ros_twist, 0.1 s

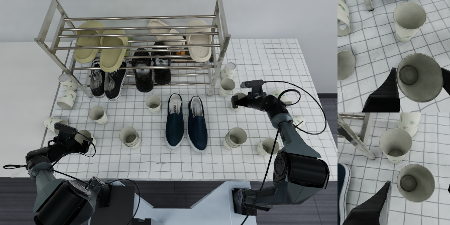R 419 -315 111, 56 11 -82, 18 -98 -1, 99. L 208 390 98, 57 -16 -80, -27 -96 0, 72. Camera 1 -4 869, 41 3 -91, 4 -100 -2

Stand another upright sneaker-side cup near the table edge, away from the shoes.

right_twist: {linear: {x: 0.000, y: 0.000, z: 0.000}, angular: {x: 0.00, y: 0.00, z: 0.00}}
right_gripper: {position: 0.099}
left_twist: {linear: {x: 0.000, y: 0.000, z: 0.000}, angular: {x: 0.00, y: 0.00, z: 0.00}}
left_gripper: {position: 0.070}
